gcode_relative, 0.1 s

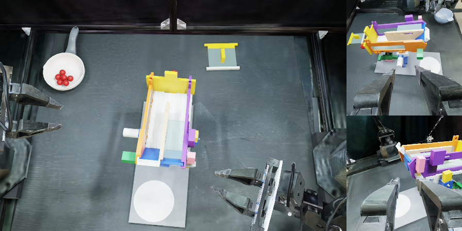R -71 -102 216, 32 94 -5, 93 -33 -14, 24. L 29 205 304, 7 -87 -49, -100 -8 0, 29. Camera -173 -23 868, 35 2 -94, 2 -100 -1

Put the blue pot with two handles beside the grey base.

T1 G91 G1 X-23.8 Y-13.1 Z-10.3 A-5.2 B0.7 C-1.9 S24.5
T2 G91 G1 X0.0 Y0.0 Z0.0 A0.0 B0.0 C0.0 S29.2
